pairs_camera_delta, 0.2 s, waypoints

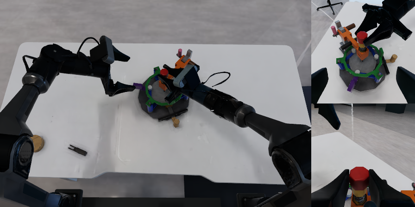R 31 -94 769, -73 -47 50, 64 -72 27, 26. L -84 -93 725, 81 8 58, 20 90 -39, 99. Camera 852, -1 -40 -92

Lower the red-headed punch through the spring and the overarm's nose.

R: position x=+0 y=+0 z=-1 rotation rx=-0.1 ry=+0.0 rz=+0.0 grip=+15 | L: position x=+0 y=+0 z=+0 grip=+1
